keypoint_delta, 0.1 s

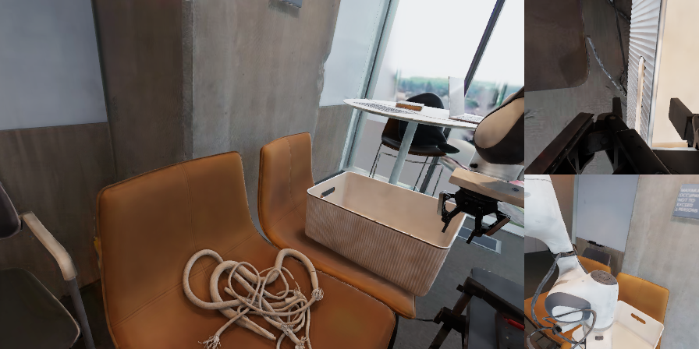R 531 349 524, -3 100 0, -71 -2 70, 49. Camera 489, 4 41 91, 99 -10 0

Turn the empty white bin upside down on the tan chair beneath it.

R498523506498498507519502487
